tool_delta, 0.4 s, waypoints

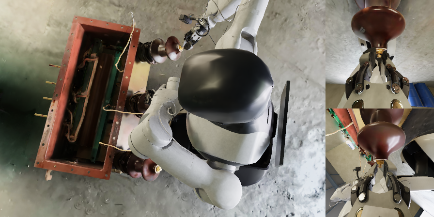R 108 1269 553, -65 59 -47, 65 76 5, 16. L 35 1250 237, -6 100 -2, 23 4 97, 16. Camera 2134, 0 99 17, 100 0 0

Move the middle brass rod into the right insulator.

R500500500500500500514 L502500501500501500515
